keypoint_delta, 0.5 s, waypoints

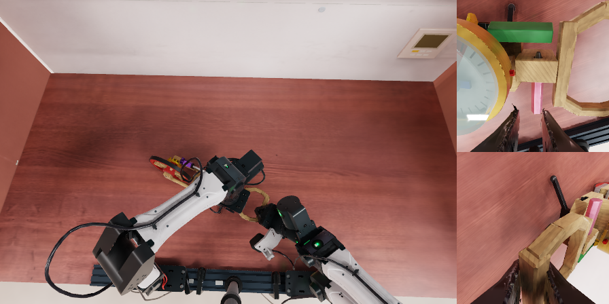R 91 840 145, -51 74 44, -67 -66 33, 18. L -2 804 168, 3 100 -2, 89 -4 -45, 19. Camera 934, -1 93 38, 100 1 0

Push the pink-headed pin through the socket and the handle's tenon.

R500500500488488506512512494 L502488497504499501512501498
